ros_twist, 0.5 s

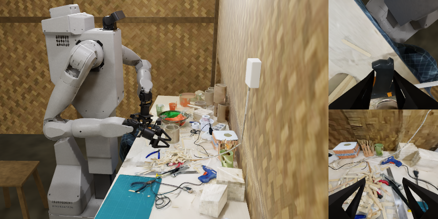R 449 -260 150, 93 -3 -37, -2 -100 4, 89. L 256 109 70, -6 -6 -100, -74 67 1, 42. Camera 582 -1752 883, -10 93 -34, 99 10 0

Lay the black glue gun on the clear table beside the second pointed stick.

right_twist: {linear: {x: 0.000, y: 0.000, z: 0.000}, angular: {x: 0.00, y: 0.00, z: 0.00}}
right_gripper: {position: 0.089}
left_twist: {linear: {x: -0.002, y: 0.004, z: -0.060}, angular: {x: 0.00, y: 0.01, z: 0.00}}
left_gripper: {position: 0.000}
